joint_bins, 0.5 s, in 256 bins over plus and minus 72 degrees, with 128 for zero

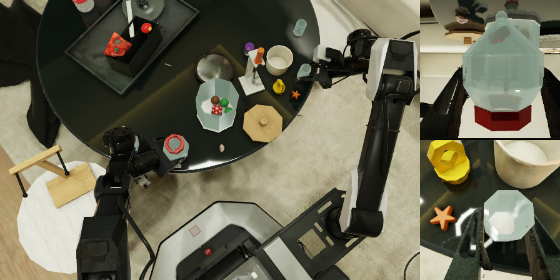R joints -46 153 -99 35 55 -89, 402 -552 38, 59 56 -58, 69 -72 1, 31. L joints -35 155 -118 12 -42 -141, 423 -87 97, 1 -82 -58, 100 2 -1, 66. Camera 167 -18 992, 23 -17 -96, -59 -81 0

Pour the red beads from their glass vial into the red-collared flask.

128 131 128 125 128 128 45 128 128 128 128 128 128 131
